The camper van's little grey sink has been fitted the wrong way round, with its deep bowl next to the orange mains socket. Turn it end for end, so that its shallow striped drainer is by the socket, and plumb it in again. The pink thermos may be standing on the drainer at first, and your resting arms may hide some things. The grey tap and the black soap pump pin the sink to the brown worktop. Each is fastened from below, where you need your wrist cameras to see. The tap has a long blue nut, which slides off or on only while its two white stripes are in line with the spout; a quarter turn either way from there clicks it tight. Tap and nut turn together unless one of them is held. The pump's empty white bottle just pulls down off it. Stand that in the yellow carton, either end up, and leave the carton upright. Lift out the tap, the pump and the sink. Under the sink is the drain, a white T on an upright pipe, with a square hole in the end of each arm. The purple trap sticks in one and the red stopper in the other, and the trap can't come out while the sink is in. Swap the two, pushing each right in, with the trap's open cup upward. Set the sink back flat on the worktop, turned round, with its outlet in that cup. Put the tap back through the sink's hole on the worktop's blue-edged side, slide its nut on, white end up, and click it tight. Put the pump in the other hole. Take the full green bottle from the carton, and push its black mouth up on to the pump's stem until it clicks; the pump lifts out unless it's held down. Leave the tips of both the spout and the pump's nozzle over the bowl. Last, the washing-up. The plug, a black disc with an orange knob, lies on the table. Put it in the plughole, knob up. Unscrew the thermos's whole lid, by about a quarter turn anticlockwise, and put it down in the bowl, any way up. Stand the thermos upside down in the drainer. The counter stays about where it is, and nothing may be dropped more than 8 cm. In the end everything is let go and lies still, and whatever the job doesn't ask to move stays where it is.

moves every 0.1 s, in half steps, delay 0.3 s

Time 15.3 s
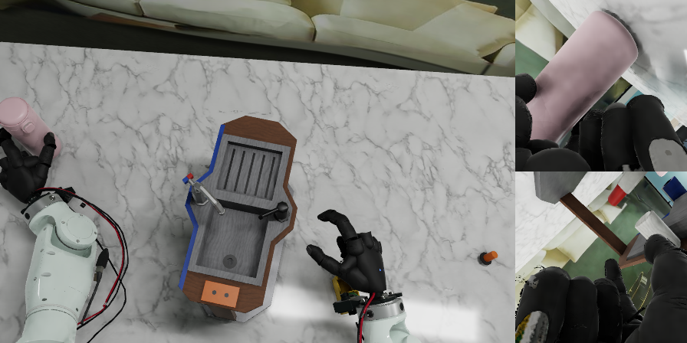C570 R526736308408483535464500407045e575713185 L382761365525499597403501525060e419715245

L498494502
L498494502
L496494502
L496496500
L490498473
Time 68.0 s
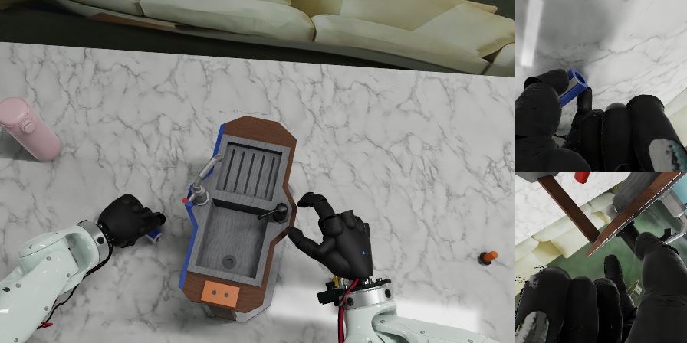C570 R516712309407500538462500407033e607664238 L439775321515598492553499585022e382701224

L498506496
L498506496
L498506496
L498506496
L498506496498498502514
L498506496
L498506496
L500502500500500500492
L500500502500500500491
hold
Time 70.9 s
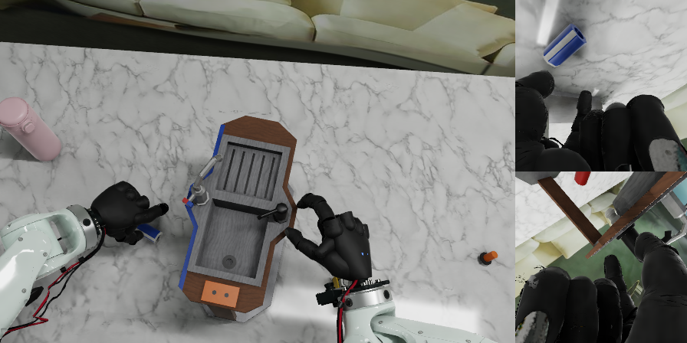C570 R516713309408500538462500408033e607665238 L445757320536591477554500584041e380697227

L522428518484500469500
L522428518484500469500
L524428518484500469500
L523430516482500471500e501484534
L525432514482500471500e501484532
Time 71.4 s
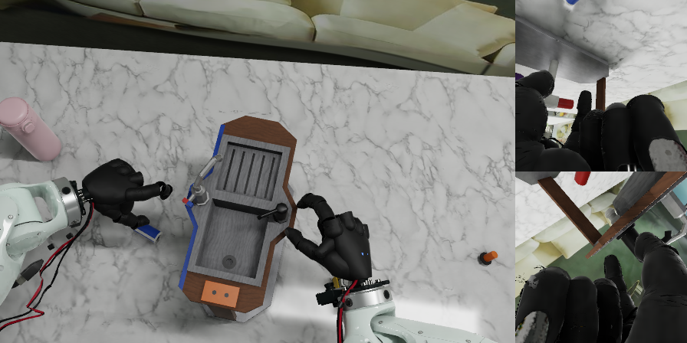C570 R516713309408500538462500408033e607665238 L451739323559572463554500584041e381696233

L525436512482502471500
L529440508482502471500
L538444503482502471496
L542450497482502471500
L538468493484502479500
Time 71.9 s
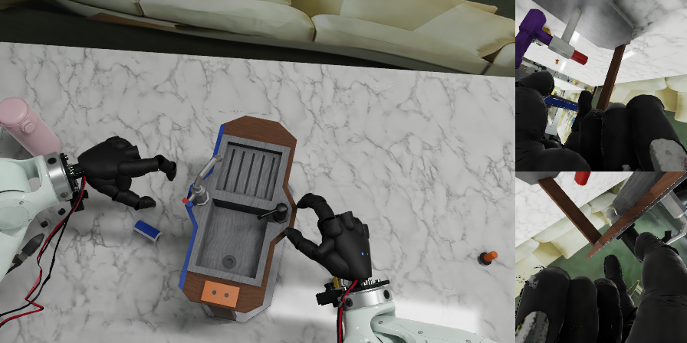C570 R516713309408500538462500408033e607665238 L458722325575545452555499584041e382695240

L527486492489502487500
L519492492493502491500
L515496493493500493500
L515498493494500494500
L515496493496502494500
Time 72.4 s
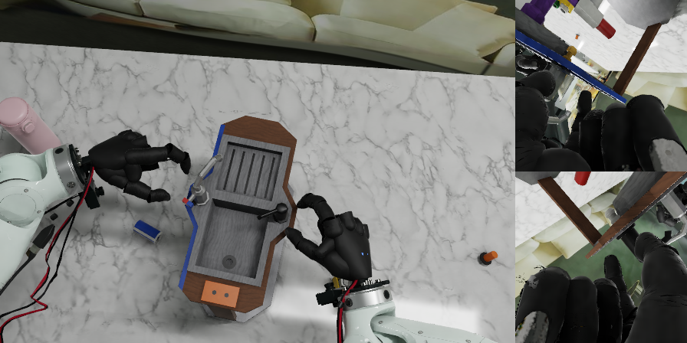C570 R516713309408500538462500408033e607665238 L466714324580526446556499583040e385696242

L515494493496502494500
L515496493496502494500
L510498495
L506502498
hold
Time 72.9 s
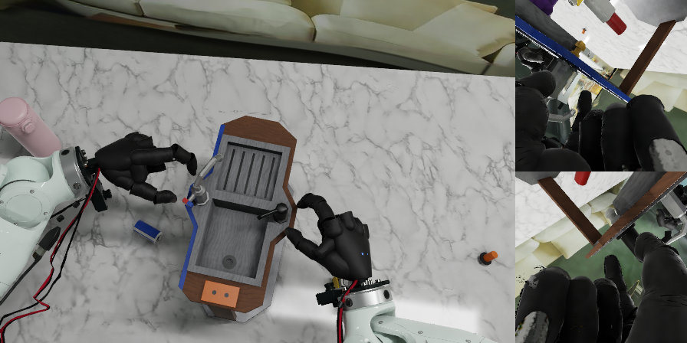C570 R516713309408500538462500408033e607665239 L469713323581519445556500583040e385697242

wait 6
R486500505 L509498493500490500500
R475500510500498498500 L515498489500484500500
R473498508 L517500481498486500500
R482498505 L509500487498490500500
R488500505 L509500489
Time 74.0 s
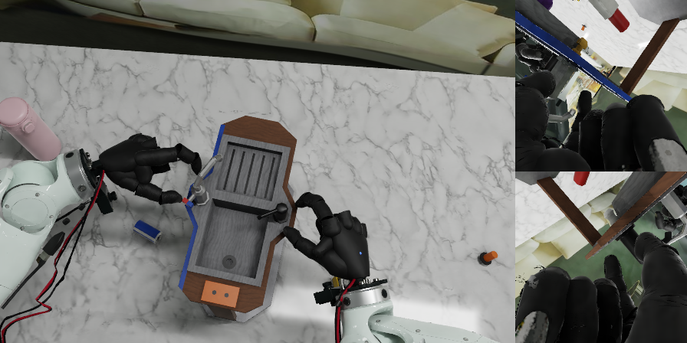C570 R513713310407500538462500407033e606665240 L471712322585518450551500586040e385698240

R490502505 L509502491
R490500505e498514496 L511502491
R488500505e500514496 L513502493500498500500
R490502505 L515502493
R492502503 L511502491
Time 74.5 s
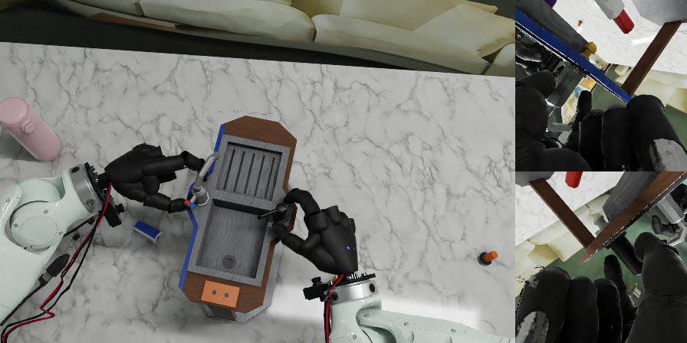C570 R510712311407501537463501407033e603667243 L474713320587518453547501588040e384698236

R496500502500500498466 L506502496500500500462
R500500502500500498466 L502500498500500500462
R500500500500498500488 L502500500500500500484
R500500500500500500488 L502500500500500500484
R500500500500500498488 L500500500500500500484
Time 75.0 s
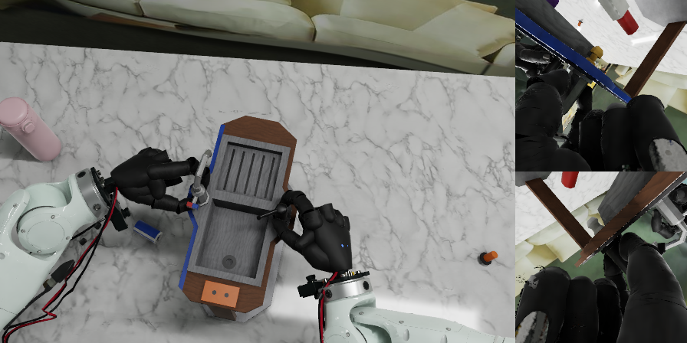C570 R508712312407501537463501407015e603668243 L476713319587518454547501588019e384699235

hold
hold
hold
hold
hold
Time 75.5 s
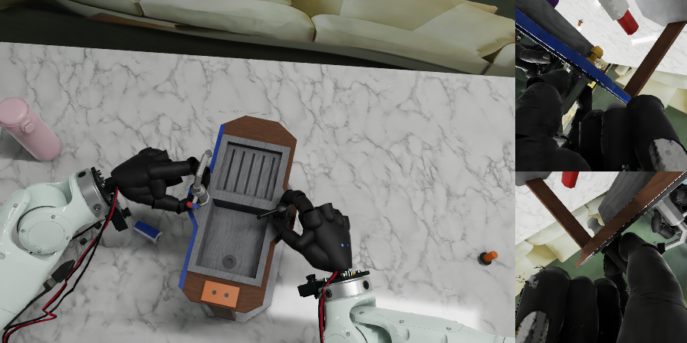C570 R508712312407501537463501407015e603668243 L476713319587518454547501588019e384699235

hold
R502494500 L498494498
R502488500 L496488496
R502472500 L496470498
R500456502 L498456500
R500448502 L498448500
R500446502 L498446500
R500466502 L498466500
R500484502 L500484502
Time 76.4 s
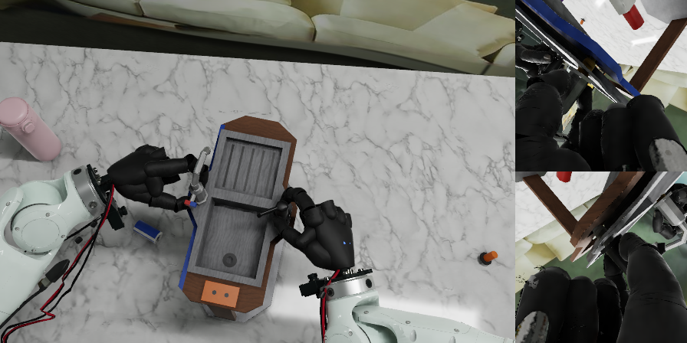C570 R508706312407502537463500407015e605665242 L476707318587518454547502588019e382697235

L500496502
L500496502
hold
hold
hold
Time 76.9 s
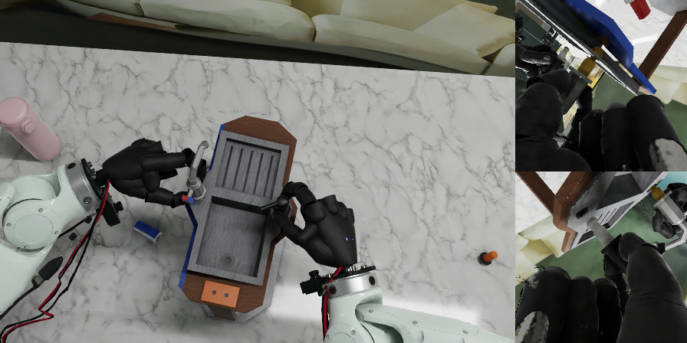C570 R508701312407501537463501407015e606663240 L475703318587519454547501588019e381696236

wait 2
L500506500
L500514500
L500520500
L500520500
L500518498
L502516498
L502518498
L502518498
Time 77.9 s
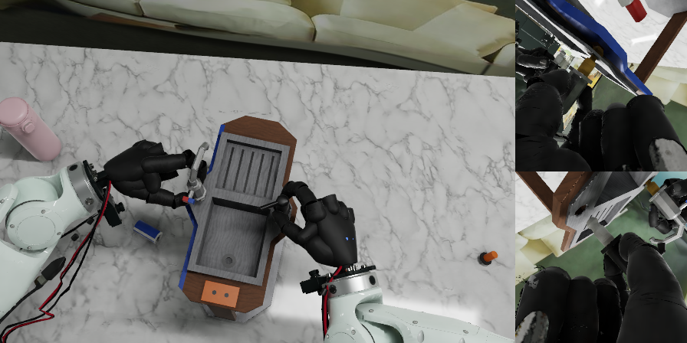C570 R508701312407501537463501407015e606663240 L475706318587519454546500589019e382697235

L500512498
L500506498
hold
hold
hold
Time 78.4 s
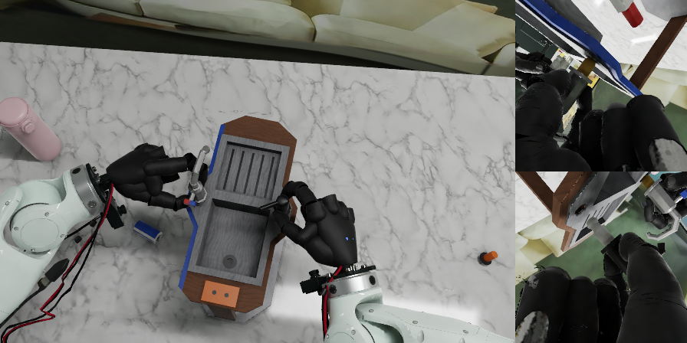C570 R508701312407501537463501407015e606663240 L475709318587519454546500589019e383697235

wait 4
L502498500
L504496500
L504492502
L504488502
L504472502
L502456500
L500464502
L498486502
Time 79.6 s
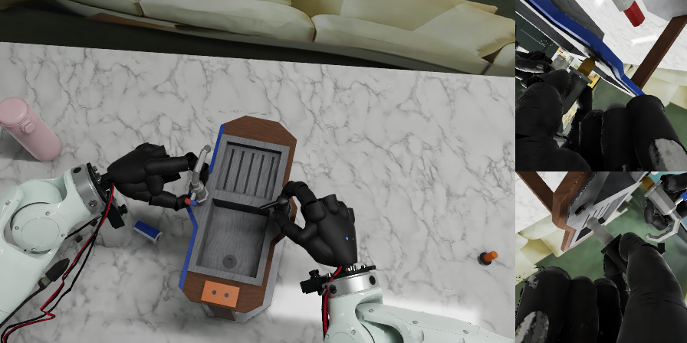C570 R508701312407501537463501407015e606663240 L476707318587518454547501588019e383697235

hold
hold
R510490503498496494490 L487484509505500510490
R521478506495492486490 L475470518509500517490
R533478511492488477490 L464472529518500525490
R541488511490486471490 L459490533520500530490
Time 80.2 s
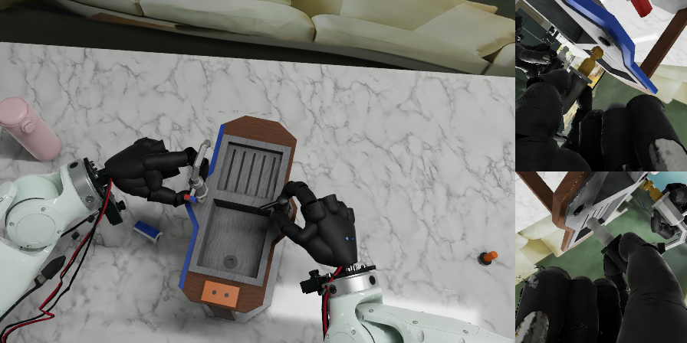C570 R509701312407503536464500407015e607661238 L476703318586520454547502588019e381695237

R545500514491486469490 L459508533521500532490
R543506515489484469490 L463520533519502533490
R543518517489484469490 L468536529518502531490
R541520517491486469490 L470542528518500531490
R537532515487486469490 L474554524518500531490
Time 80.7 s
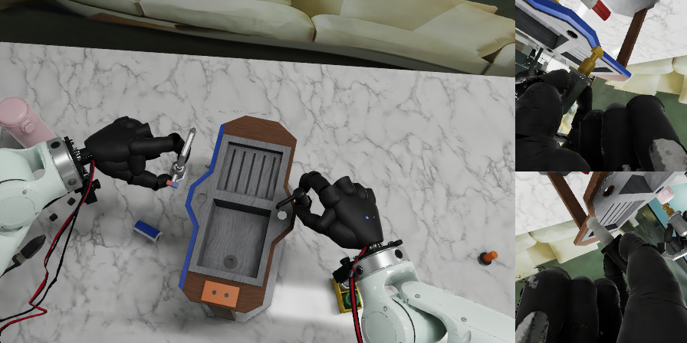C570 R518701314407530521478497403015e612653229 L466703326577549459548500588019e379690241

R533536515488484471490 L476558524518502531490
R521522510495490482490 L487536513509502517490
R519526509495492482490 L491536513509500517490
R521540506490486475490 L483552519516500525490
R517532509492490481490 L491544513511502517490
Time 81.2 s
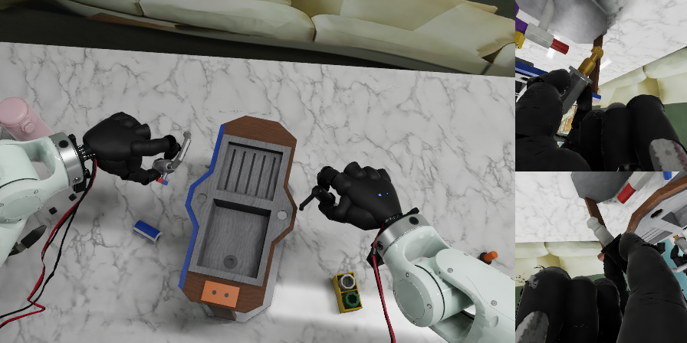C570 R526708318415553506488493401015e612649227 L460715332561572467549499587019e380689243

R517532511492490481490 L493546511509502517490
R519546507488486475490 L485558517514500525490
R517536509492490481490 L491546511509500517490
R515538509492490481490 L491546511509502517490
R519550507488486475490 L485558519516502525490
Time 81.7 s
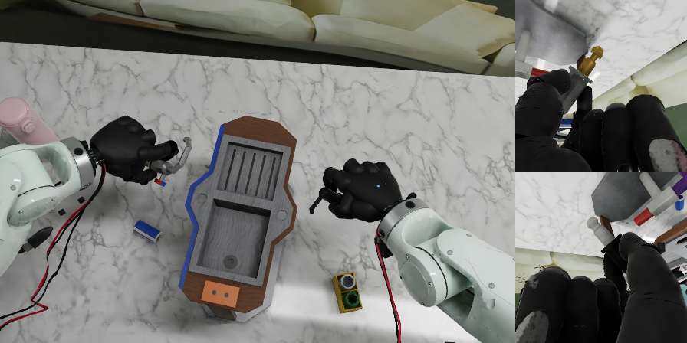C570 R531717319428569493497486401015e610647232 L455728336544587477549498587019e381691243

R515538507490488481490 L491546511510500519490
R515540507492488481490 L493546509510500519490
R517552509490486473490 L483556519516500527490
R512540505490490481490 L493544511509502517490
R512544503490490481490 L491544511509502517490
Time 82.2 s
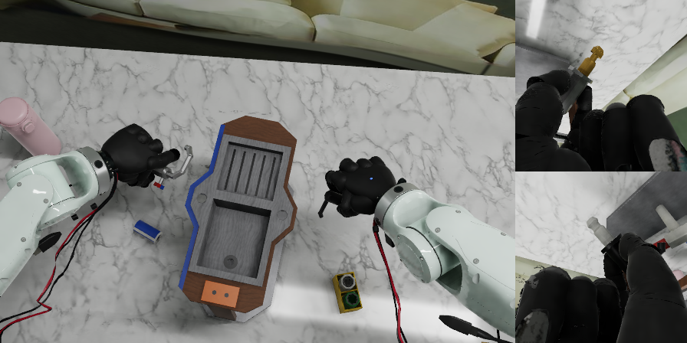C570 R535727321442579481504479402015e606644241 L451739340527596487550498586019e383693244

R518560505488486473490 L481554520516500527490
R510544501490488481490 L491542511509500517490
R510544503490488481490 L493542509509502517490
R516558505488486473490 L480552522516500527490
R510544501490490481490 L491540511509500517490
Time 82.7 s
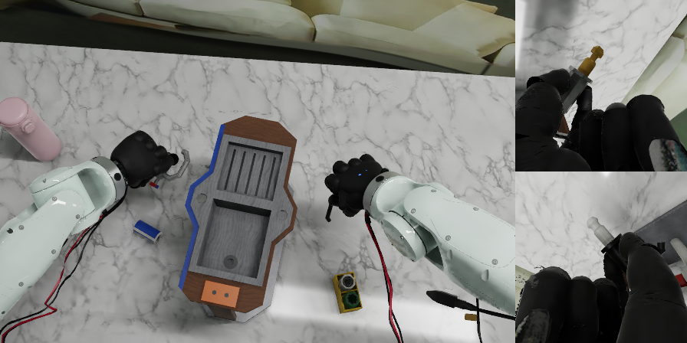C570 R538737323461587470509471405015e599643250 L448752344508600497551498586019e385695244

R512544501490490481490e472516530 L493540511509502517490
R516558503488484473490e459520541 L480550524516500527490
R506544500491488483490 L489540511509500517490
R508544501492490481490 L498536506505502512490
R518556505488486473490 L491544515509500513490
